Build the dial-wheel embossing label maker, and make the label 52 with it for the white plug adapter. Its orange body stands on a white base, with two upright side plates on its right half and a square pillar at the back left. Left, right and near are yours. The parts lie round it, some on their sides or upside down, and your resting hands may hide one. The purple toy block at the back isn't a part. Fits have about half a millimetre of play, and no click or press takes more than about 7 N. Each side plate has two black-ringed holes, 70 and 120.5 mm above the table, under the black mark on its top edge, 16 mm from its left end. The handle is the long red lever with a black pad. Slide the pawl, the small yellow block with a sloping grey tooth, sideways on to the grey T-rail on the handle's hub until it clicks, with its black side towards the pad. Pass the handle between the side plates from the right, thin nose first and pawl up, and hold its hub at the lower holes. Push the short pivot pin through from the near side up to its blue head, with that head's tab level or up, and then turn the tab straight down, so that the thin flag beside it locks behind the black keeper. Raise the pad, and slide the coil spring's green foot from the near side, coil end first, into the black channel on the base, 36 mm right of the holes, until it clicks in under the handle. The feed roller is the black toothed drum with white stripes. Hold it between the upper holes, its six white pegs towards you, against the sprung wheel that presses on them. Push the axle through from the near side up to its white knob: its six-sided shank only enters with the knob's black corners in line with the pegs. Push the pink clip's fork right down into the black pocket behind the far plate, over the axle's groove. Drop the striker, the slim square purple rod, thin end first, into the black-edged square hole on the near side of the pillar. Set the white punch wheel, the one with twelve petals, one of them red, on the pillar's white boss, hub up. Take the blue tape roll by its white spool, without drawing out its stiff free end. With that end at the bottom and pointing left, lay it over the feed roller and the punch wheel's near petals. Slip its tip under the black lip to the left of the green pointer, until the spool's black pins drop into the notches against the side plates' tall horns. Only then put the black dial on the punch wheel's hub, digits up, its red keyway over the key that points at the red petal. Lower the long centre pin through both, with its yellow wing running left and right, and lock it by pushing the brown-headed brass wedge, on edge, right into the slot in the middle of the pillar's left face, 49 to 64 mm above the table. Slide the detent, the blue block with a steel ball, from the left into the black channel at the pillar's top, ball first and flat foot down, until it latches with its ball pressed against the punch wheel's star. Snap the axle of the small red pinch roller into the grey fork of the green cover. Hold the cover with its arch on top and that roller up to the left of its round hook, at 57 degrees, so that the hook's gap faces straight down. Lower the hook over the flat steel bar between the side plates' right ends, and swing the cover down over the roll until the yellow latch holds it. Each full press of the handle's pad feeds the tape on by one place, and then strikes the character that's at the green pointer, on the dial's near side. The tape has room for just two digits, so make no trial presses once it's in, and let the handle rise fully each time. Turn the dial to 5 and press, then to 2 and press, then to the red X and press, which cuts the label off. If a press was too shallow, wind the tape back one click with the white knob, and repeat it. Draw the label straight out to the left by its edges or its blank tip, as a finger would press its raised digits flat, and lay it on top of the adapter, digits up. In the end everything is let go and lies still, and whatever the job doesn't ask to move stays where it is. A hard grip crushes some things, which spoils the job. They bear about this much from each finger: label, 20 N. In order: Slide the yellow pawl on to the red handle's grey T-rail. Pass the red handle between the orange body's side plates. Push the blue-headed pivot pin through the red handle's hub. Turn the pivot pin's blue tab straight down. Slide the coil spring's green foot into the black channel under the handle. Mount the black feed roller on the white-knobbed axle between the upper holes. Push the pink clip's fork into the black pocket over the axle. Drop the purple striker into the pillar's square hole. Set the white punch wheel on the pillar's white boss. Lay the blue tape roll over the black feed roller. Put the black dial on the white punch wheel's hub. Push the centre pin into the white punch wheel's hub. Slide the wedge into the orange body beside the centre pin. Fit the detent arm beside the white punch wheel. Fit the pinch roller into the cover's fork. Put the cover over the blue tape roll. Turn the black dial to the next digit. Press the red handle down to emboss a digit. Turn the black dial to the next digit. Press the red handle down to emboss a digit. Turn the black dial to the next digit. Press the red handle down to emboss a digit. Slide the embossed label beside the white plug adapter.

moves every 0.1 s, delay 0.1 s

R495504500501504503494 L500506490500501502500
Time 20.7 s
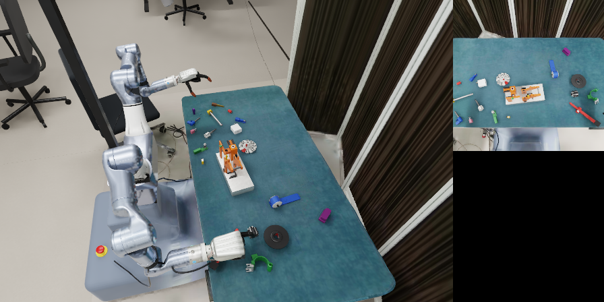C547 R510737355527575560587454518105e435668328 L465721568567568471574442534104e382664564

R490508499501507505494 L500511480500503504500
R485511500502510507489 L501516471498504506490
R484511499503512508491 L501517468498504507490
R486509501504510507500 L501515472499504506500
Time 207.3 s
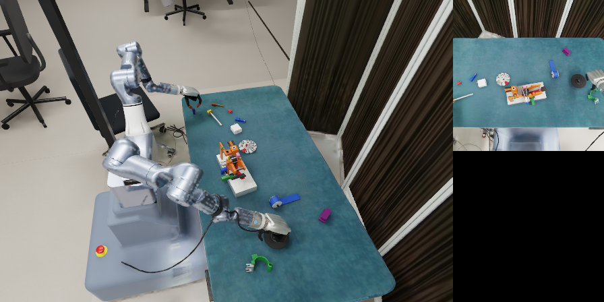C547 R540755368475596510593521531058e470649355 L449765581520591464586501551028e384663564

L496502505
L497502505
L496502505501500501500
L496502505
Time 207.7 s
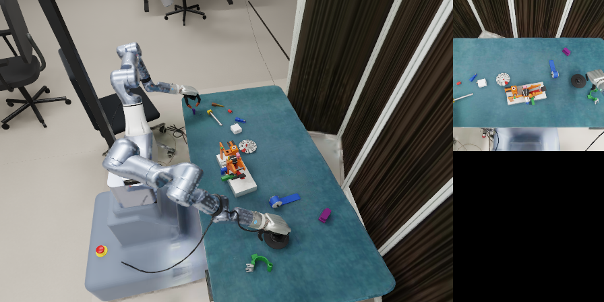C547 R540755368475596510593521531058e470649355 L448766584520591465586501551028e383663564

L497501504
L499501502
hold
hold
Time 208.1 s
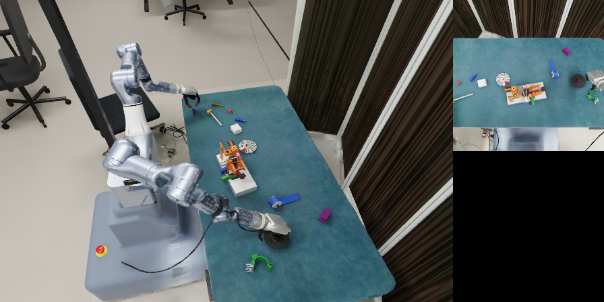C547 R540755368475596510593521531058e470649355 L447766585520591465586501551028e383664564

hold
L499507499
L499512498500502500500
L500510497
L501508499
L501507500
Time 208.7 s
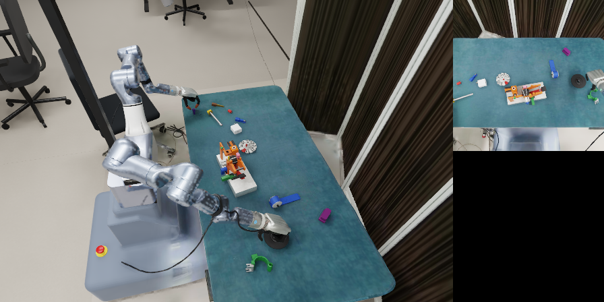C547 R540755368475596510593521531058e470649355 L447770585519592465587501550028e383667564

L501507499
L501507499
L501507499
L501507499
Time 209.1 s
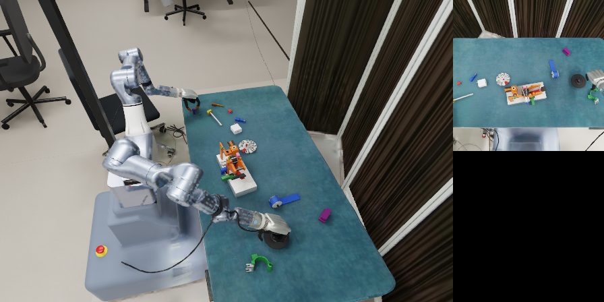C547 R540755368475596510593521531058e470649355 L447773585519592465587501550028e384670564

L501504499
L501501499500500500488
L501499500500500500488
hold
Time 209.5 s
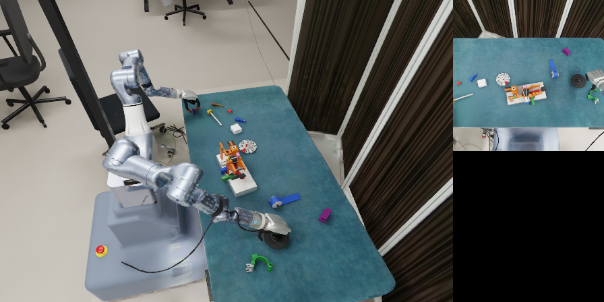C547 R540755368475596510593521531058e470649355 L447775584519592465587502550025e384672564

hold
hold
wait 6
L500500500500500500481
L500500500500500500481
